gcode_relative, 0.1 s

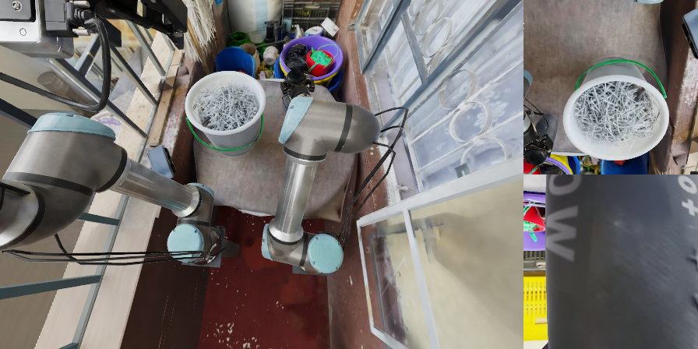R 762 -127 209, 97 17 -17, -17 99 2, 85. L 258 142 714, 47 2 -88, -1 100 2, 88. Camera -21 -46 907, 38 5 -93, 7 -100 -3

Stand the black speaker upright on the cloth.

T1 G91 G1 X0.0 Y0.0 Z-0.9 A0.0 B0.0 C0.0 S44.9
